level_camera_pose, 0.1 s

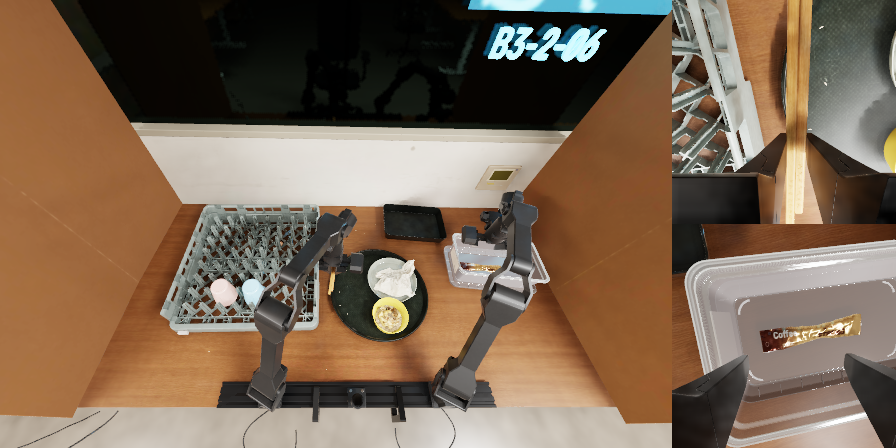R 546 739 506, 16 97 20, 96 -11 -24, 66. L 7 752 405, 1 100 0, 99 -1 -12, 11. Camera 901, 2 78 63, 100 -2 0
R637685376516597520596489476066 L502688351501600500599499488011

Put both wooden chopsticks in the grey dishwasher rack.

R636685377518596520596478519066 L502688351501600500599499488006
